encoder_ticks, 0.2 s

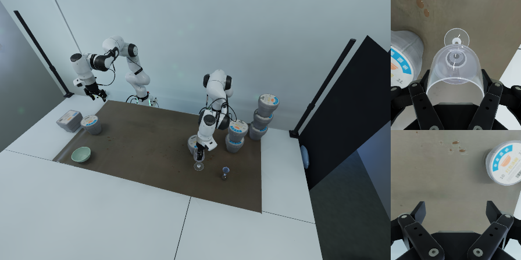R joints -3 -2 0 -91 -1 87 -2, 534 -424 357, -5 -1 -100, 3 -100 1, 88. L joints -7 30 4 -73 -12 104 -96, 718 382 186, 2 -16 -99, 99 17 -1, 76. Camera 1379 522 1171, -66 -16 -74, -24 97 0
2016,2027,2052,1008,2035,3042,2022,88,1967,2389,2091,1221,1915,3232,952,76

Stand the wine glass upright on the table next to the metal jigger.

2016,2027,2052,1008,2035,3042,2022,88,1989,2411,2112,1252,1903,3232,901,48
